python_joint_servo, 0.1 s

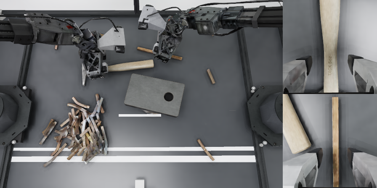R joints -35 23 16 9 34 -26, 246 -64 37, 9 34 -94, 96 -27 0, 33. L joints 29 11 29 -6 39 26, 177 124 47, 3 -20 -98, -99 -13 -1, 48. Camera -131 -13 704, 29 1 -96, 0 -100 -1
right.servo_j([-0.618, 0.399, 0.274, 0.162, 0.599, -0.448])
right.gripper.move(0.033)
left.servo_j([0.515, 0.190, 0.505, -0.111, 0.688, 0.457])
left.gripper.move(0.048)

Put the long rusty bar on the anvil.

right.servo_j([-0.624, 0.401, 0.314, 0.171, 0.572, -0.464])
right.gripper.move(0.032)
left.servo_j([0.517, 0.216, 0.521, -0.115, 0.663, 0.463])
